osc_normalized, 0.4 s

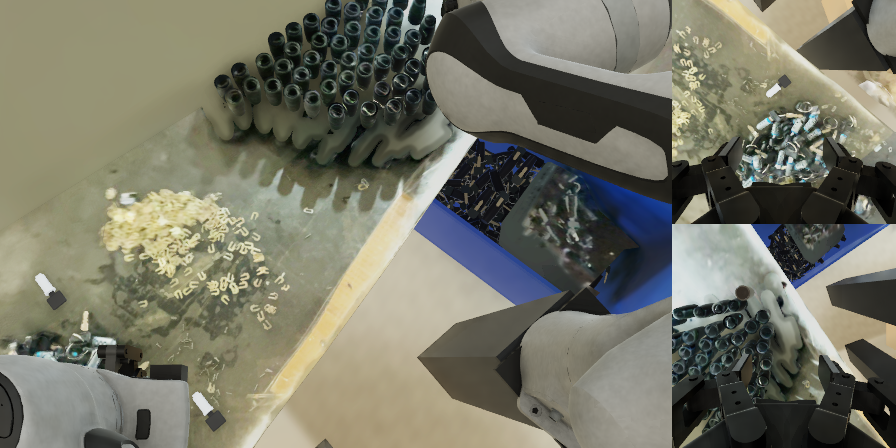R 364 -318 193, 1 1 -100, -92 39 0, 59. L 293 200 212, -5 6 -100, -77 63 8, 72. Camera 210 5 892, 15 -13 -98, -65 -76 0

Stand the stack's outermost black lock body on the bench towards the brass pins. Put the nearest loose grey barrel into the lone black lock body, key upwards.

[0.073, -0.164, -0.202, 0.002, -0.002, -0.186, -0.18, -0.056, -0.034, -0.183, 0.013, 0.030, -0.300, -0.54]
